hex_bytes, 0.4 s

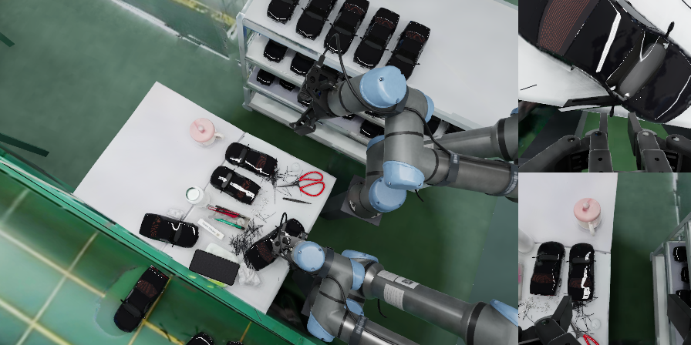R 114 795 329, -44 88 19, 41 0 91, 88. L 140 1129 -68, 0 100 0, 33 0 94, 21. Camera 1212, 0 98 19, 100 0 0

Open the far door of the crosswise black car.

80080080080080080000098F8876F17F5805BBEC0C
